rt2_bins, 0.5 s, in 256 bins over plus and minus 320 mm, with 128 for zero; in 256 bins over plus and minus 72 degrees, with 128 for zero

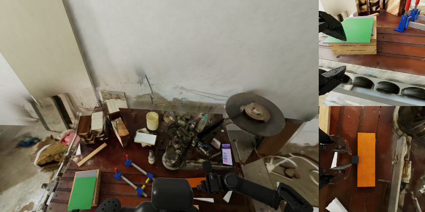R 261 -236 70, 20 3 -98, 13 -99 0, 25. L 57 516 56, 70 12 -71, -70 -11 -71, 67. Camera -92 34 1226, 68 4 -74, 7 -100 1

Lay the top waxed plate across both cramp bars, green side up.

0 128 128 128 128 128 128 187 134 129 131 133 100 127 76
